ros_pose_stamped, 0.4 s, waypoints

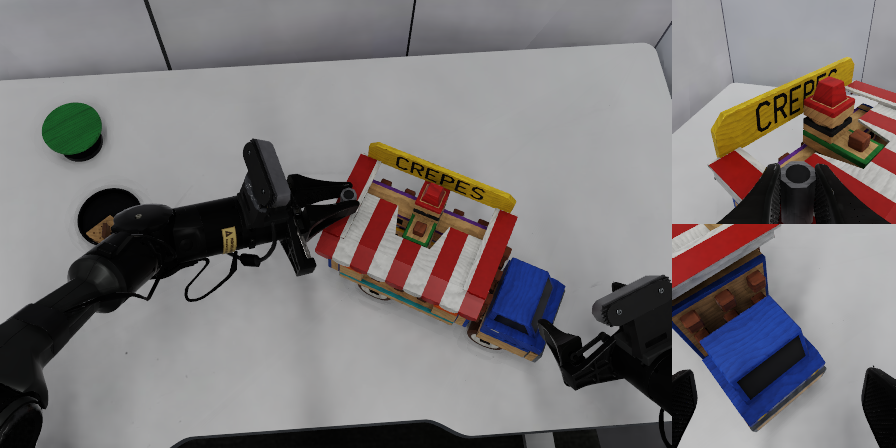R 226 -293 207, 69 28 -67, 38 -93 0, 86. L 369 -43 223, 28 -93 -24, -96 -29 -1, 17. Camera 24 -13 940, 40 -2 -92, -6 -100 0
right_pose: {position: {x: 0.2262, y: -0.2929, z: 0.2069}, orientation: {x: -0.896, y: -0.176, z: -0.400, w: 0.076}}
right_gripper: {position: 0.0864}
left_pose: {position: {x: 0.3686, y: -0.0428, z: 0.2230}, orientation: {x: 0.630, y: -0.474, z: 0.496, w: 0.363}}
left_gripper: {position: 0.0168}

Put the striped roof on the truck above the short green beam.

right_gripper: {position: 0.0873}
left_pose: {position: {x: 0.3669, y: -0.0429, z: 0.2146}, orientation: {x: 0.635, y: -0.473, z: 0.488, w: 0.367}}
left_gripper: {position: 0.0000}
